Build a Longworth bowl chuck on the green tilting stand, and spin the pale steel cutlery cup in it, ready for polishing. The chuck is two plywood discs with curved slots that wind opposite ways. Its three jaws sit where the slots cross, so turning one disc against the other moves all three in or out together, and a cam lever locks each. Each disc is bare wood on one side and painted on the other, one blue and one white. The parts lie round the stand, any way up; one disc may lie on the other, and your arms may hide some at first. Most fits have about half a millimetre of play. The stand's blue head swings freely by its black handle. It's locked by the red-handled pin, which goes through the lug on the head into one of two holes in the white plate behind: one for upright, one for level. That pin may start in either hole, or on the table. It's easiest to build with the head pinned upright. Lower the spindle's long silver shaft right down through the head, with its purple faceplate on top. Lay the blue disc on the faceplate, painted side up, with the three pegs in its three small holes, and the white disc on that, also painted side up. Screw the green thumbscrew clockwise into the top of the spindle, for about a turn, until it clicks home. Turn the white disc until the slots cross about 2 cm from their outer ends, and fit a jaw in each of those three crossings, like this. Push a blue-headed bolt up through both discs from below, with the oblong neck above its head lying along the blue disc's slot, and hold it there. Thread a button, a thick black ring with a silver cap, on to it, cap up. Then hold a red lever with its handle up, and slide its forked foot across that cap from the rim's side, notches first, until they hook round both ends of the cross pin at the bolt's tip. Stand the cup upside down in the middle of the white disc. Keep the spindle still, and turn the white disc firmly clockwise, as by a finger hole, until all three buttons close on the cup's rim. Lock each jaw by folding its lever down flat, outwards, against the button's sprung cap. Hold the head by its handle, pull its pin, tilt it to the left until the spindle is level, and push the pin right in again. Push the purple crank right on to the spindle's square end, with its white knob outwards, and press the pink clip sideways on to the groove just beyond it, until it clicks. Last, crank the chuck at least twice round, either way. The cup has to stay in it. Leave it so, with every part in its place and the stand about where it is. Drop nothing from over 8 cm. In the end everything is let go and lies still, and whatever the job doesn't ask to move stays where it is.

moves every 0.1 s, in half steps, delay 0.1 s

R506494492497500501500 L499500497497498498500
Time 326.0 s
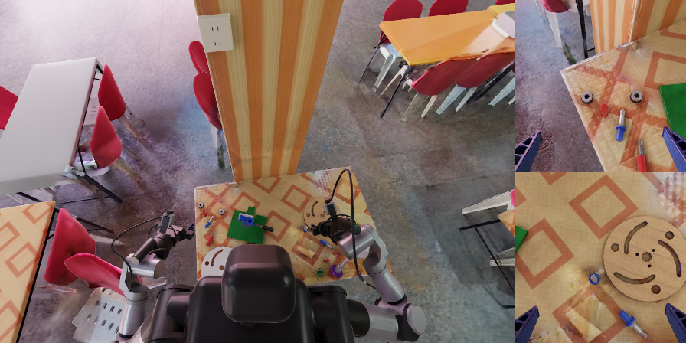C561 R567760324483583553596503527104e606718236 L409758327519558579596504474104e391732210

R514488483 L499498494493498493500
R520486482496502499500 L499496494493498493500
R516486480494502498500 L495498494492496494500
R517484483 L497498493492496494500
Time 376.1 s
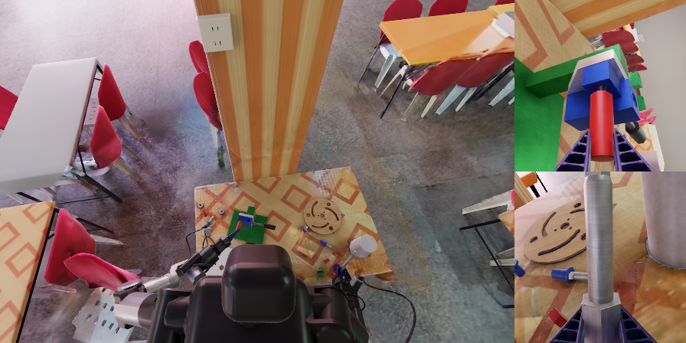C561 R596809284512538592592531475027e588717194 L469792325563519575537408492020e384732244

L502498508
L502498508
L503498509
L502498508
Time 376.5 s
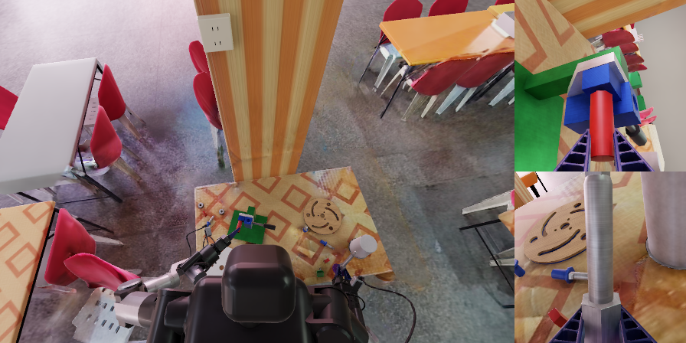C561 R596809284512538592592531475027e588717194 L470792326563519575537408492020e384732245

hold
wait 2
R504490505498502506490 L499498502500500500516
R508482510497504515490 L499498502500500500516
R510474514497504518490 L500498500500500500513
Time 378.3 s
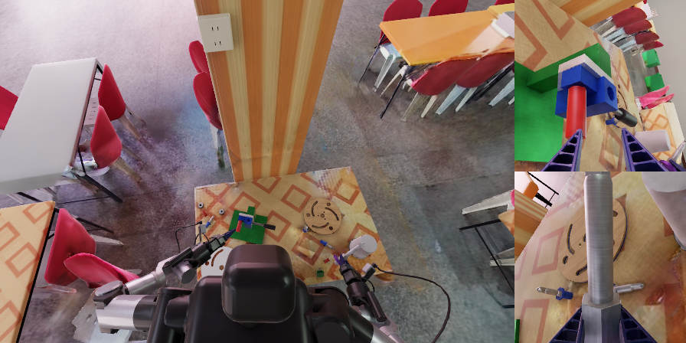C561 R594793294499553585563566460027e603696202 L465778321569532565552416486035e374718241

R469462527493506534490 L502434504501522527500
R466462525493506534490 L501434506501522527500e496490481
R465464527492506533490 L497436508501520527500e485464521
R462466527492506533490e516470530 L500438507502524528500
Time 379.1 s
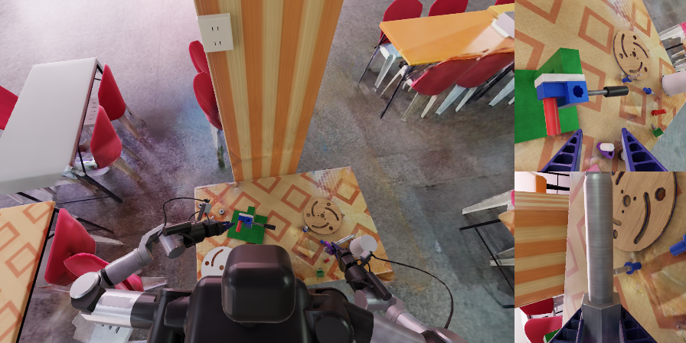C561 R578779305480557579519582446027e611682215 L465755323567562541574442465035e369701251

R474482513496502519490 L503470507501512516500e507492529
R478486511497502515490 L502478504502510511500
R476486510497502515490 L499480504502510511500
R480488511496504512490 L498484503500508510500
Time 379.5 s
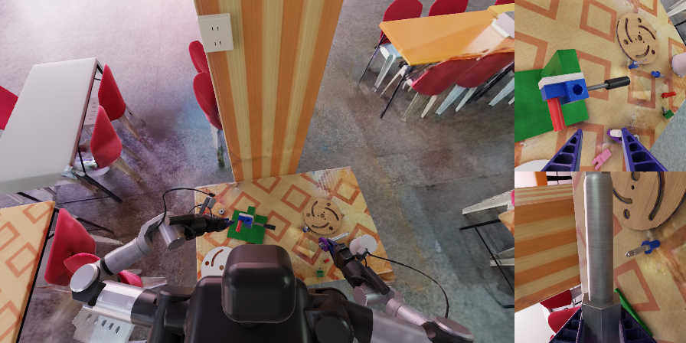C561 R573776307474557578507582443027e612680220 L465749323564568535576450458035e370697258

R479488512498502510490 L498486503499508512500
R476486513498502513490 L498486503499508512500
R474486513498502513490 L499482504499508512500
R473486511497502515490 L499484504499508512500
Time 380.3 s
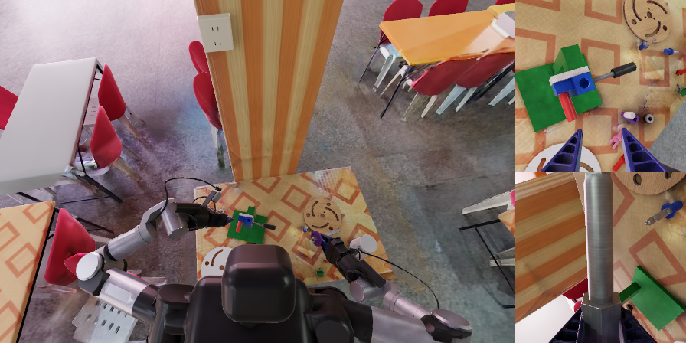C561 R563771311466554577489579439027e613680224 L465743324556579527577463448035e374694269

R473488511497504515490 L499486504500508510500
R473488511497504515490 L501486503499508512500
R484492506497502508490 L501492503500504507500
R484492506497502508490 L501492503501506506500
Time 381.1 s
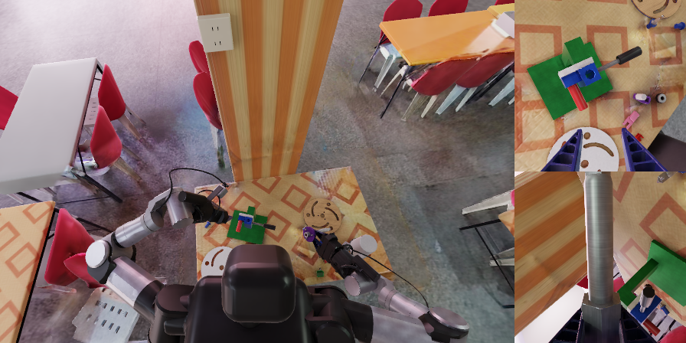C561 R554767315460551576473572437027e614683225 L465738324546586521575474440035e380692278

R480492508499502509490 L501492503500506507500
R478492507498502510490 L499496502500506507500
R475490507496502512490 L499496502499506509500
R472490509498502513490 L501494503498506510500
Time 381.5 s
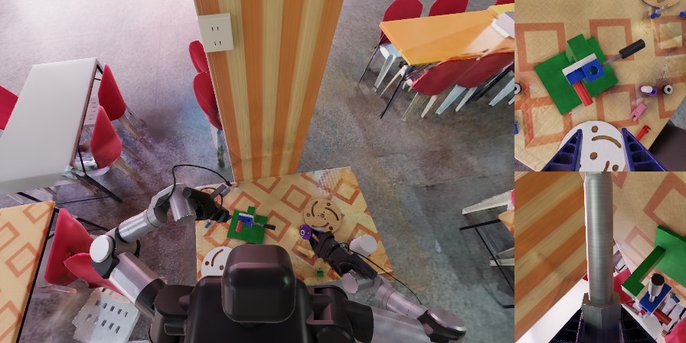C561 R549765316457550575467569436027e613687225 L464737325542589519574479436035e383690283

R472490509498502513490e497530491 L501494503499508512500
R472490509496502512490 L499494502500508510500
R476490510498502510490 L499494502500506507500
R475490507499502512490
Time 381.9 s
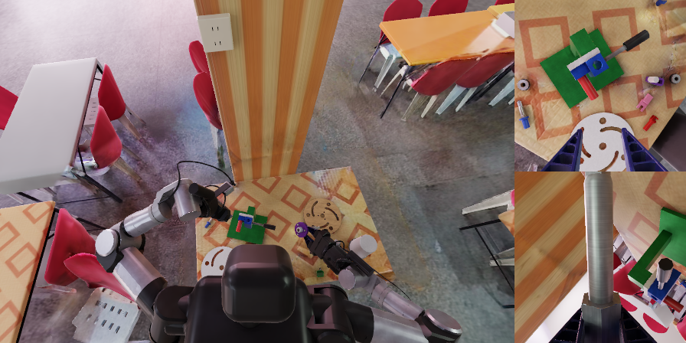C561 R544763319454547575460564435027e613691224 L464735325537592517572484432035e386689286

R474492506499502512490
R472490509496502512490
R472488509496502512490
R470488508499502512490
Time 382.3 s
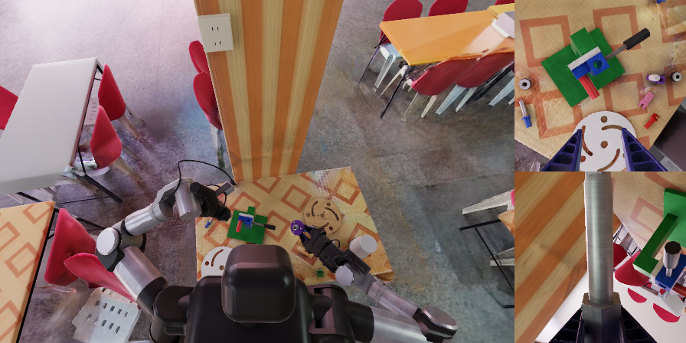C561 R539762320452545575453559435027e613694227 L464735325536592517571484432035e387689287

R470492508499502512490
R472492509496502512490
R472490509496502512490
R470490508499500512490
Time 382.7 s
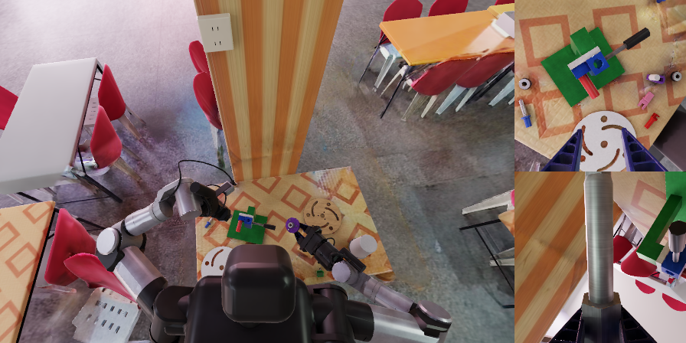C561 R533760322450542575447554434027e613697230 L464735325536592517571484432035e387689287

R471490507499502512490
R473492508498502510490
R470490508498502510490
R477492506499500509490
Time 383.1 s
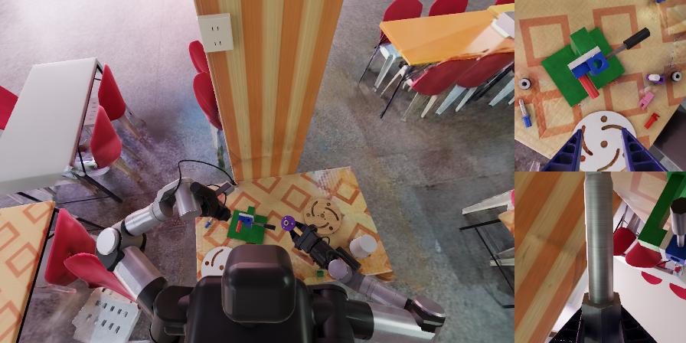C561 R528759324448540576442548435027e613701232 L464735325536592516571484432035e387688287

R476492503499500509490
R475492507498502510490 Le500490500
R470492508498502510490 Le498488499
R470492508498502510490
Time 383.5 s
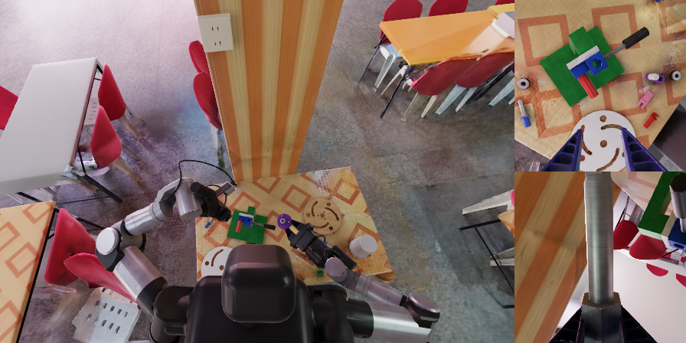C561 R523758325446537576438543435027e612705235 L464735325536592516571484432035e387688287

R468490507499500512490
R468490507499500512490
R477494506499502509490
R477494506499502509490
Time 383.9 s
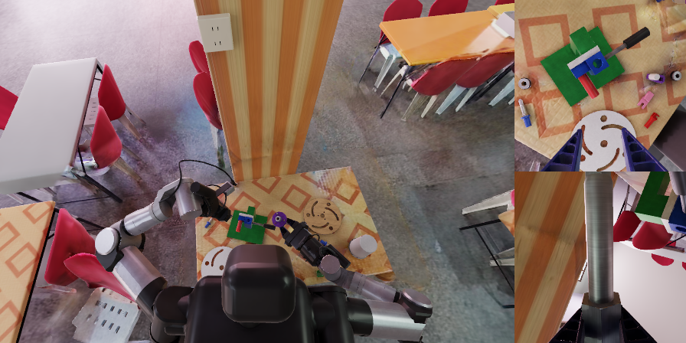C561 R518756326444534576434537435027e610710237 L464735325536592516571484432035e386687287

R471494507498502510490
R470492508498502510490
R471492507498500510490
R471492507498500510490
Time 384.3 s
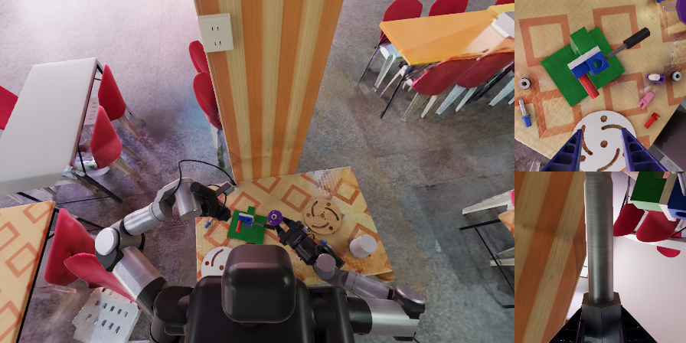C561 R512755328443532576431531435027e608715240 L464735325536592516571484432035e386687287

R471494507498502510490
R468494507499502509490
R481496504
R481496504498500506490
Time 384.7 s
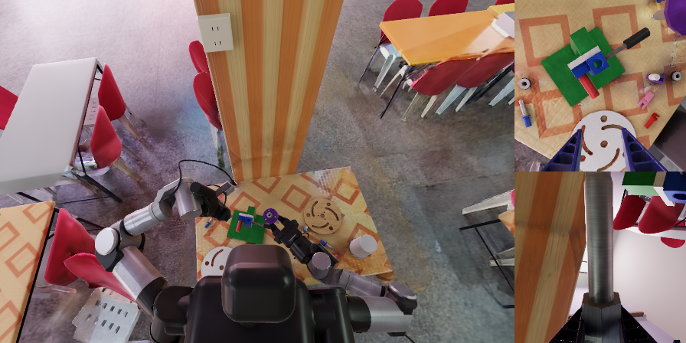C561 R507754329442529576428526436027e605720242 L464735325536592516571484432035e386687287

R475494505499500509490
R469492506499500509490
R471494507499502509490
R468494507498502510490e478532504
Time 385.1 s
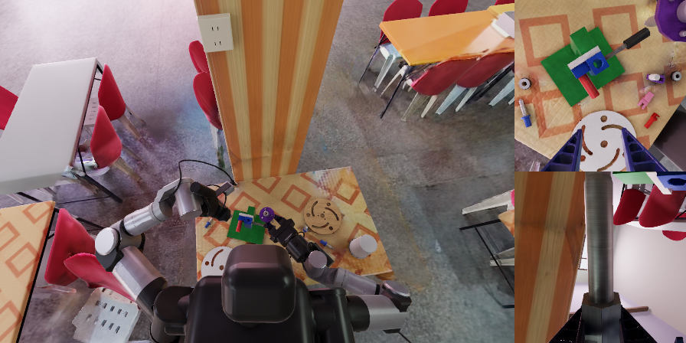C561 R502753331442527577426520436027e603724244 L464735325536592516571484432035e386687287

R469494506498502510490
R473492508499502509490
R471494507499500509490
R469496506499500509490
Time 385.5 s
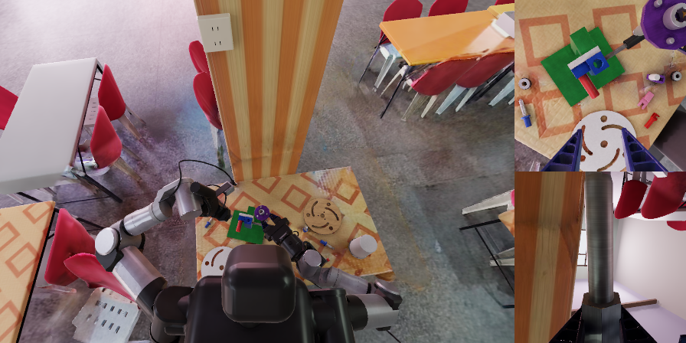C561 R497752332441524577423514437027e598730245 L464735325536592516571484432035e386687287

R469496506499500509490
R469494506499500509490
R472494505499502509490
R476496503498502506490
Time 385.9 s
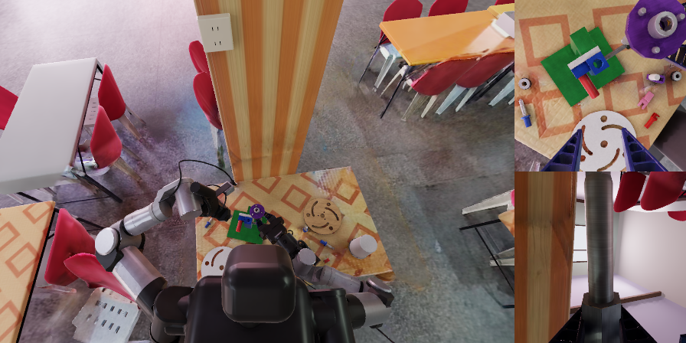C561 R491751333441521578422508438027e594734247 L464735325536592516571484432035e386687287

R479498502499500504490
R479498502499500504490
R479498502499500504490
R479496502499500504490
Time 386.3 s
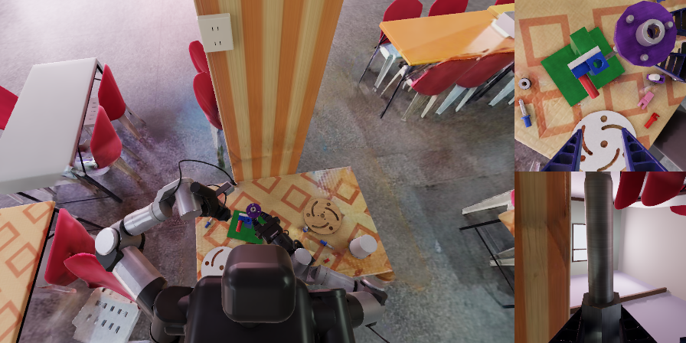C561 R487751334441521578421505438027e590738248 L464735325536592516571484432035e386687287

R482498502499500504490
R483498500
R484498501501500503490
R486500503
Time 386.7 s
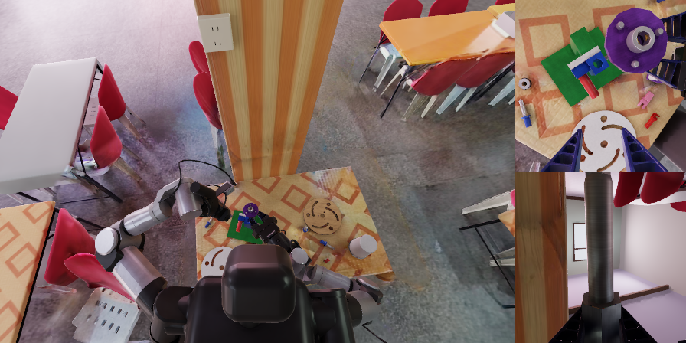C561 R484751334441520578421503439027e587740248 L464735325536592516571484432035e386687287

R490502500501500503490
R490502500
R488502499
R491502499501498503490
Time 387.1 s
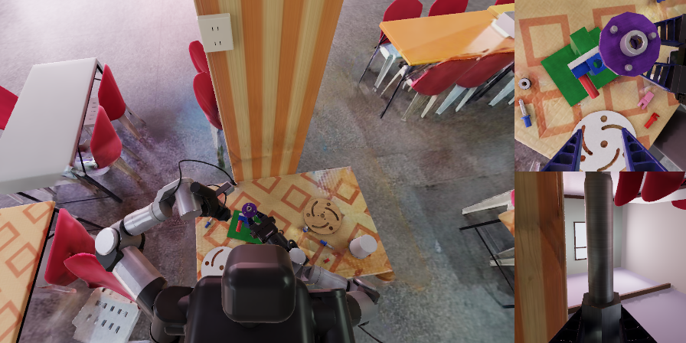C561 R483752335441519578420502439027e585741248 L464735325536592516571484432035e386687287

R491502499
R492502502
R492500502501500503490
R490500500
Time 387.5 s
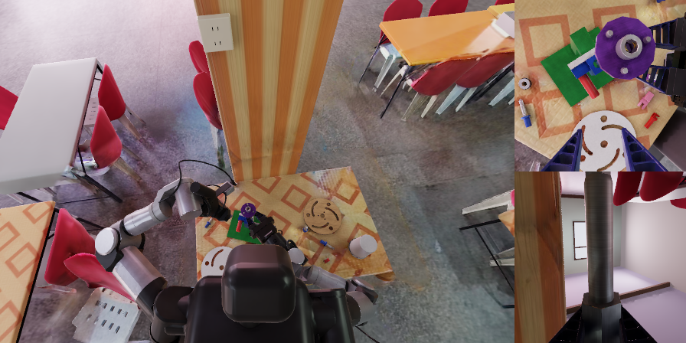C561 R481753335440518578421501439027e584742247 L464735325536592516571484432035e386687287

R493502500
R493502500501500503490
R490502500
R492502502
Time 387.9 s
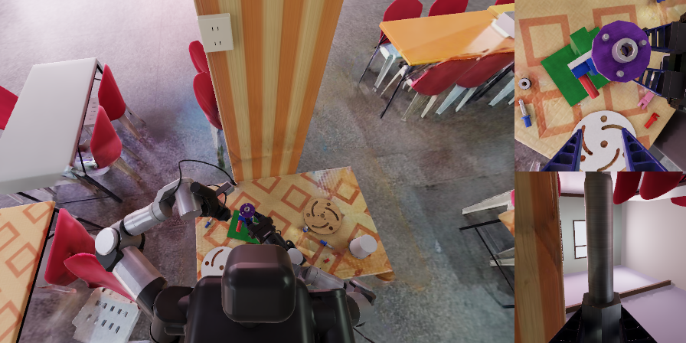C561 R480754335440518578421500439027e582743247 L464735325536592516571484432035e386687287

R493500500
R494496498
R496496499
R496496499
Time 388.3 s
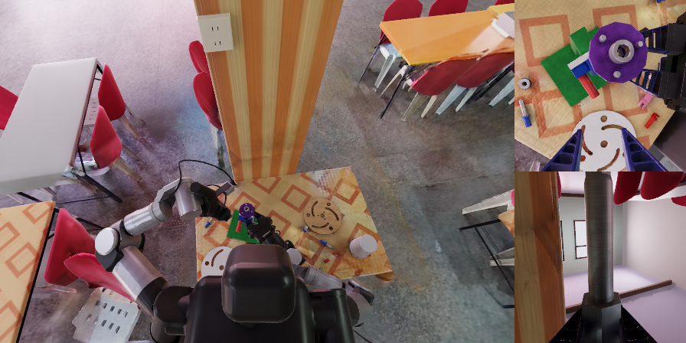C561 R479754335440518578421500439027e581744246 L464735325536592516571484432035e386687287

R496498499
R497498498
R497496498
R497496498
R497496498
R496496499
R496496499
R497498498
R497498498
R497498498
R497498498
R497498498
R496496499
R496496499
R497496498
R497498498
R497498498
hold
R497498498
R497498498
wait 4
R502502501499500502490
R503504502
R505506503499500502490
R505504503
R504506505
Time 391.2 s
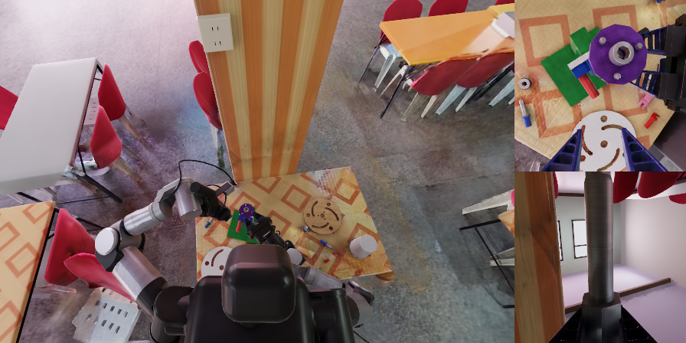C561 R480755335439517578421499439027e581744246 L464735325536592516571484432035e386687287

R502506504
R503508502
R503508502
R502508504
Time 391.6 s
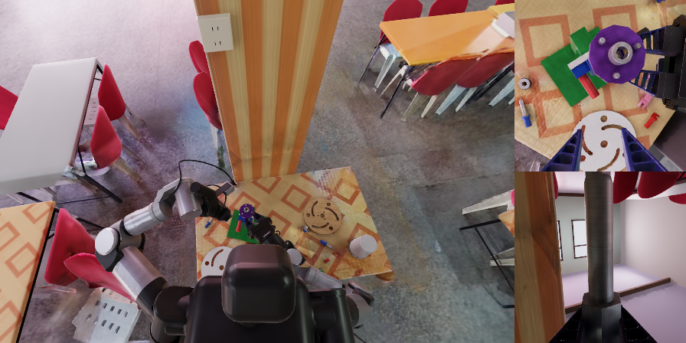C561 R480756335439517578421499439027e581744245 L464735325536592516571484432035e386687287

R502506504
R503506502
R503506502
R502508501
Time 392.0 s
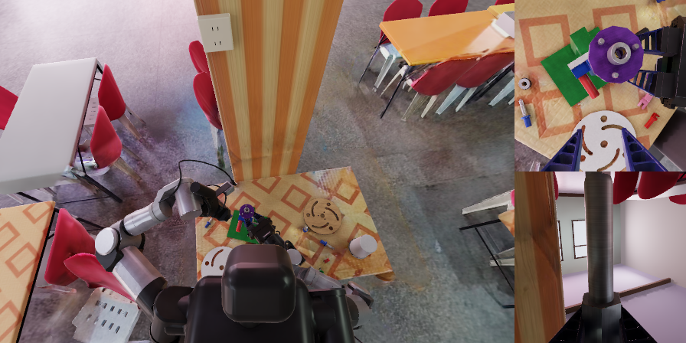C561 R480758335439517578421499439027e580745244 L464735325536592516571484432035e386687287

R502508504
R502508504
R503504502
R503506502
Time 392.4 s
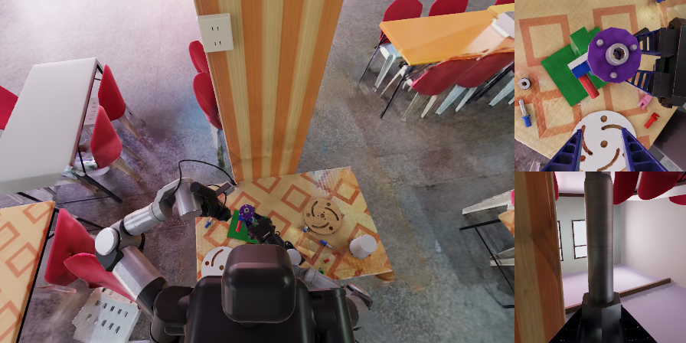C561 R479759335439517578421499439027e579745243 L464735325536592516571484432035e386687287

R502506504
R502508504
R503508502
R503508502
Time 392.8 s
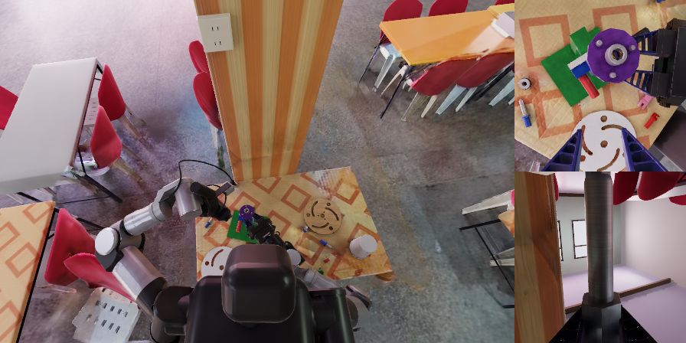C561 R479760335439517578421499439027e579746242 L464735325536592516571484432035e386687287

R502506501
R502506501
R503508502
R503508502
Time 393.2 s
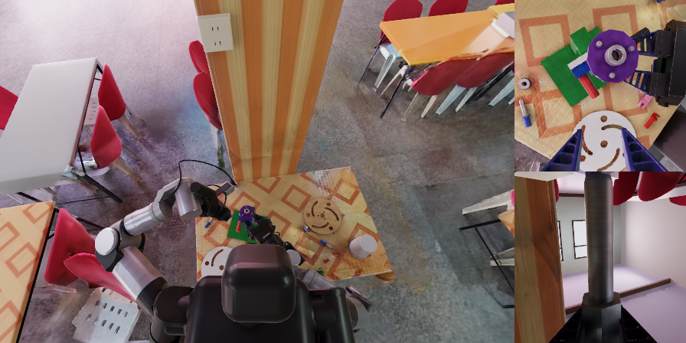C561 R480761335439517578421499439027e578746241 L464735325536592516571484432035e386687287

R501508503
R501508503
R503506502
R503506502
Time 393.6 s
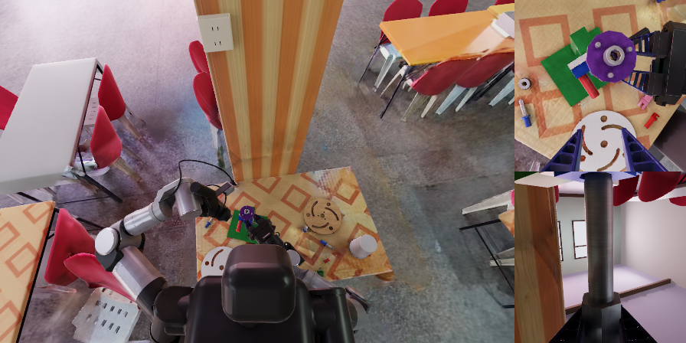C561 R479763335439517578421499439027e577747240 L464735325536592516571484432035e386687287

R502508501
R502508501
R502508501
R502510501
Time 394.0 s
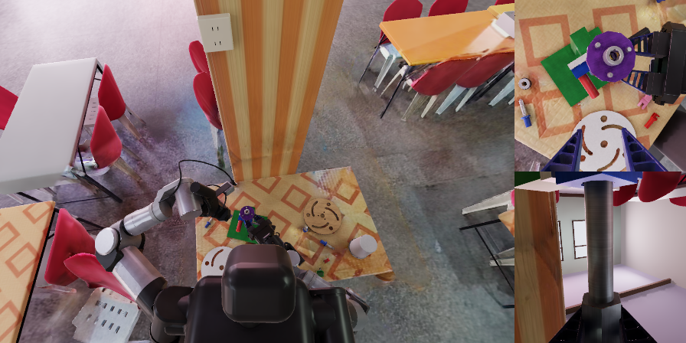C561 R480764335440517578421499439027e576747239 L464735325536592516571484432035e386687287

R502508501
R502508501
R502508501
R502508501
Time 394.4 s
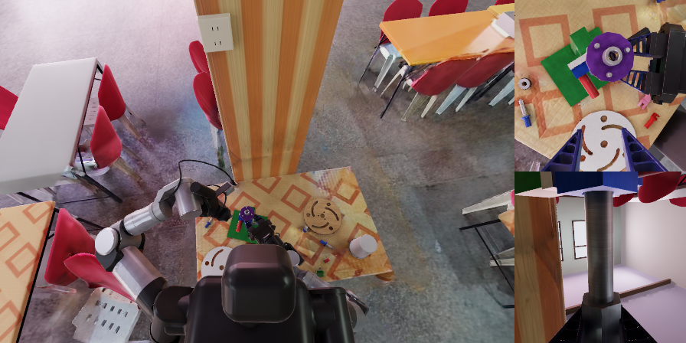C561 R480765335439517578421499439027e575748238 L464735325536592516571484432035e386687287

R502508501
R502510501
R502508501
R502506501
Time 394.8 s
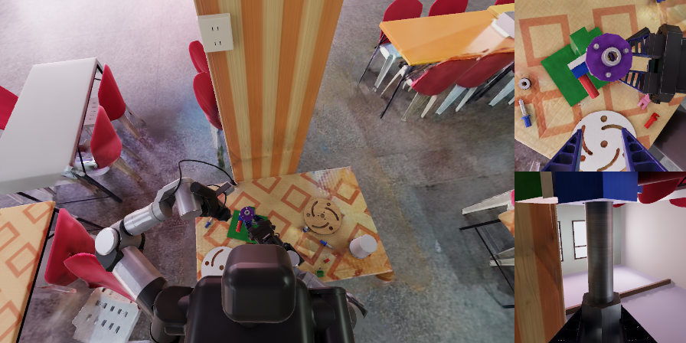C561 R480767335440517578421499439027e573748236 L464735325536592516571484432035e386687287

R502508501
R502508501
R502510501
R502508501e486504485
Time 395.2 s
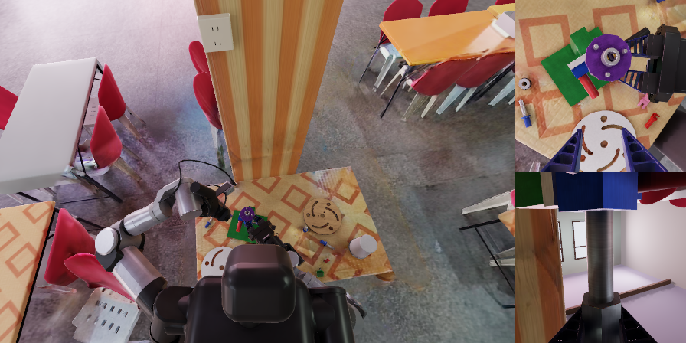C561 R479768335439517578421499439027e572749235 L464735325536592516571484432035e386687287

R502506501
R502506501
R502508501
R502510501
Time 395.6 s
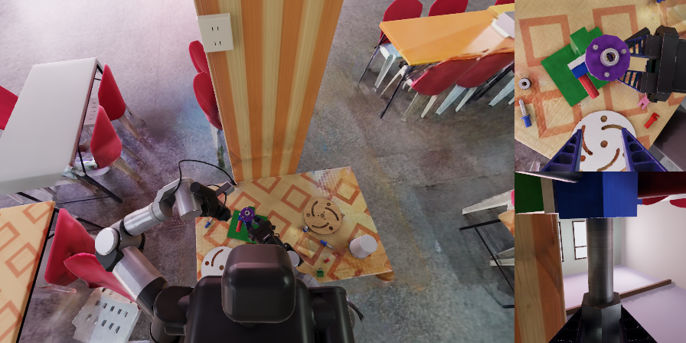C561 R479769335439517578421499439027e570750233 L464735325536592516571484432035e386687287

R502510501
R502510501
R502506501
R502506501
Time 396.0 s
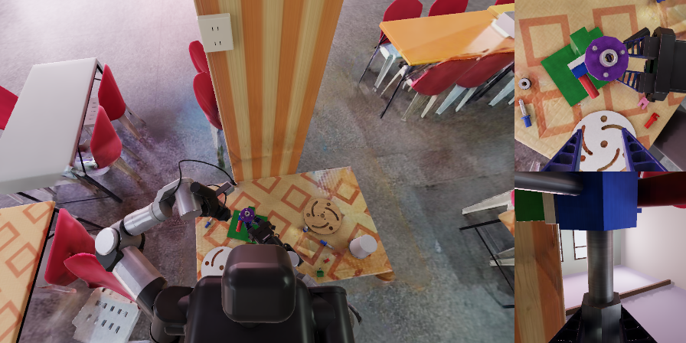C561 R479771335440517578421499439027e568750232 L464735325536592516571484432035e386687287

R502508501
R502508501
R502508501
R502508501
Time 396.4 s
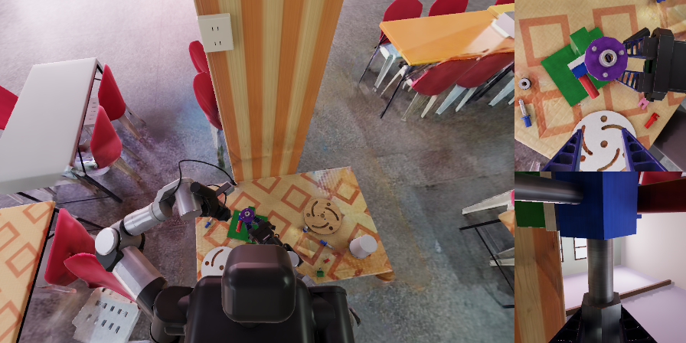C561 R479772335439517578421499439027e567751230 L464735325536592516571484432035e386687287

R502508501
R502508501
R502508501
R502508501
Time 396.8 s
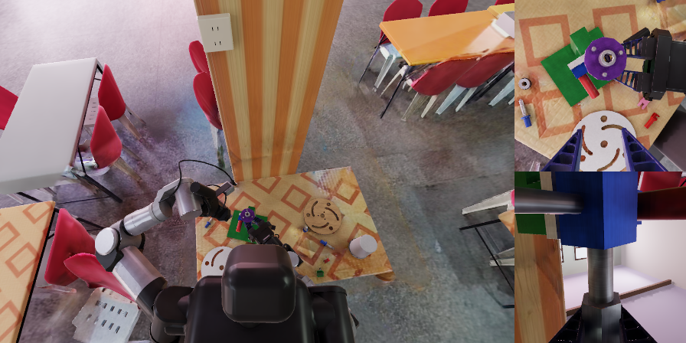C561 R479773335439517578421498439027e565751229 L464735325536592516571484432035e386687287

R500508500
R502508501
R502506501
R502508501e484502489
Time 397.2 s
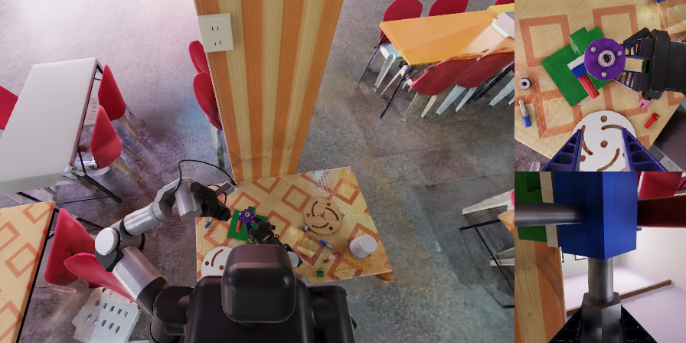C561 R479774335439517578421498439027e562751227 L464735325536592516571484432035e386687287

R500508500e480502486
R502508501
R502508501
R502510501
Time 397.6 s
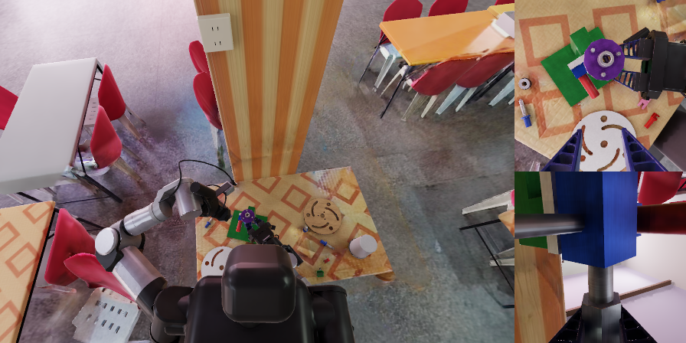C561 R479776335439517578421499439027e559752226 L464735325536592516571484432035e386687287

R502508501
R503506499
R502506501e500500500
R502510501e501500503
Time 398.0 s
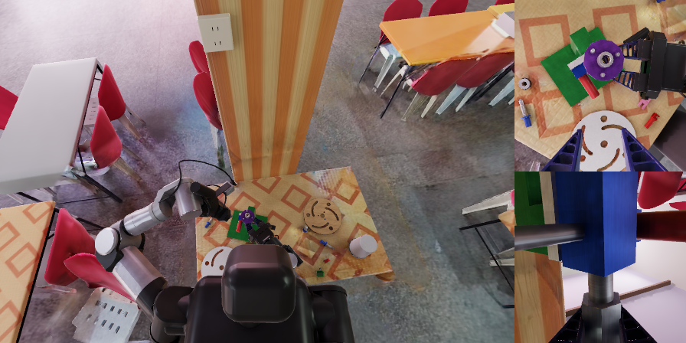C561 R479777335440517578421499439027e557752224 L464735325536592516571484432035e386687287

R500510500
R502510501
R502506501
R502506501
